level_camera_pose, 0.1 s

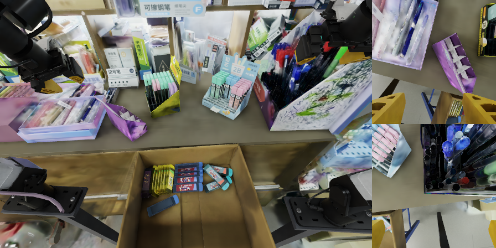R 346 193 406, 5 89 45, 100 -2 -7, 94. L -334 247 396, 5 91 42, 91 -22 36, 52. Camera 492, -1 72 69, 100 2 0
R586548351505589545600498493094 L416562349505591542591478536052

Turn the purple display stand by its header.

L426566345506588547574464557052
